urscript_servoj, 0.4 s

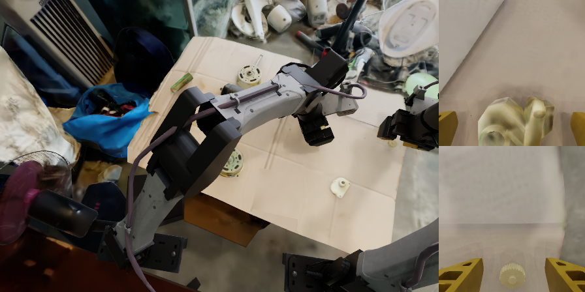R joints -25 115 80 -48 0 -10, 359 -396 23, 11 -4 -99, -26 -96 1, 48. L joints -44 137 111 -37 15 26, 382 -190 33, 15 -48 -86, -96 -29 0, 85. Camera 61 0 601, 36 11 -93, 14 -99 -6
servoj([-0.4399, 2.0149, 1.3994, -0.8435, -0.0040, -0.1707]) # right
rq_move(124) # right
servoj([-0.7648, 2.3870, 1.9361, -0.6525, 0.2549, 0.4487]) # left
rq_move(23) # left

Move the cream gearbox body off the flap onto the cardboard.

servoj([-0.4386, 2.0161, 1.3646, -0.8351, -0.0051, -0.1780]) # right
rq_move(126) # right
servoj([-0.7644, 2.3889, 1.9033, -0.6359, 0.2438, 0.4347]) # left
rq_move(27) # left
